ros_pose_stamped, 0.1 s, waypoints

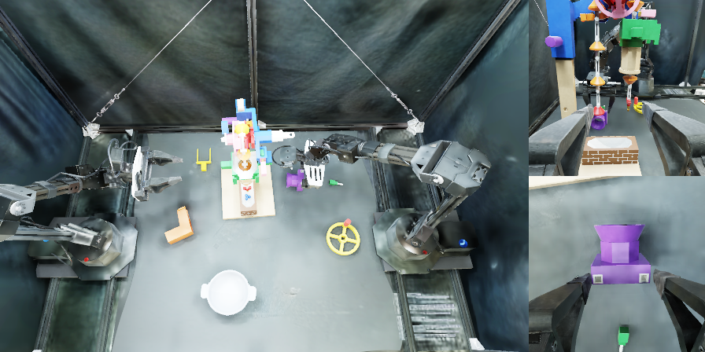R 210 -158 53, 1 25 -97, 100 -4 0, 60. L 148 205 243, 3 -98 19, -100 -2 5, 48. Camera -251 -6 1043, 43 -2 -90, -2 -100 2
right_pose: {position: {x: 0.2101, y: -0.1578, z: 0.0530}, orientation: {x: -0.716, y: -0.686, z: -0.092, w: 0.090}}
right_gripper: {position: 0.0598}
left_pose: {position: {x: 0.1480, y: 0.2047, z: 0.2427}, orientation: {x: 0.470, y: -0.431, z: 0.540, w: 0.549}}
left_gripper: {position: 0.0479}

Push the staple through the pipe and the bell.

right_pose: {position: {x: 0.2101, y: -0.1557, z: 0.0459}, orientation: {x: -0.718, y: -0.684, z: -0.094, w: 0.087}}
right_gripper: {position: 0.0606}
left_pose: {position: {x: 0.1472, y: 0.2043, z: 0.2430}, orientation: {x: 0.470, y: -0.433, z: 0.541, w: 0.546}}
left_gripper: {position: 0.0482}
